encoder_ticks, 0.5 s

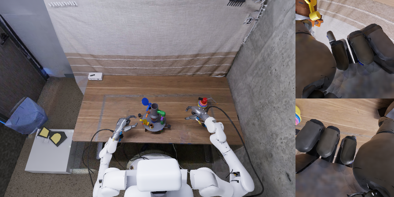R joints -76 -57 18 -130 -10 -21 37, 494 -258 208, 8 43 -90, -96 28 6, 59, tips -57 -130 234, -56 -199 235, -22 -142 136, 2 -144 130, 17 -149 127. L joints 71 23 -3 -86 24 -52 9, 466 147 177, 33 -87 -36, 92 21 33, 33, tips -74 149 215, -72 191 216, -40 150 120, -16 154 117, 1 158 112. Camera -108 40 1402, 54 1 -84, -1 -100 -2
1184,1403,2251,573,1929,1813,2472,59,-57,-130,234,-56,-199,235,-22,-142,136,2,-144,130,17,-149,127,2856,2312,2013,1066,2326,1454,2147,33,-74,149,215,-72,191,216,-40,150,120,-16,154,117,1,158,112

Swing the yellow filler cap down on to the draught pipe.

1175,1412,2260,570,1933,1818,2470,62,-56,-130,234,-56,-199,235,-22,-142,136,2,-144,130,17,-149,127,2852,2306,2019,1069,2338,1457,2152,33,-74,149,215,-72,191,216,-40,150,120,-16,154,117,1,158,112
